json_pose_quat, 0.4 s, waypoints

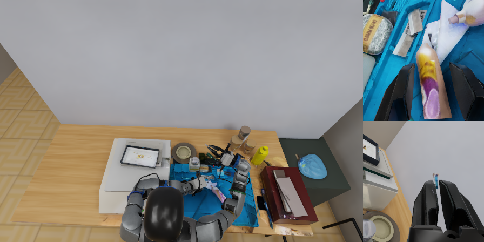R 342 -175 273, 47 87 15, 61 -44 66, 7. L 257 -151 27, 40 -63 -67, -91 -33 -24, 37. Camera -118 -22 1035, 63 -2 -78, 0 -100 3
{"right": {"position": [0.342, -0.175, 0.273], "rotation": [0.133, -0.402, -0.512, -0.747], "gripper": 0.007}, "left": {"position": [0.257, -0.151, 0.027], "rotation": [0.135, 0.720, -0.562, 0.384], "gripper": 0.037}}

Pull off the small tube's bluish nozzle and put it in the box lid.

{"right": {"position": [0.328, -0.104, 0.256], "rotation": [0.281, -0.404, -0.538, -0.684], "gripper": 0.000}, "left": {"position": [0.250, -0.067, 0.132], "rotation": [0.261, 0.764, -0.497, 0.320]}}
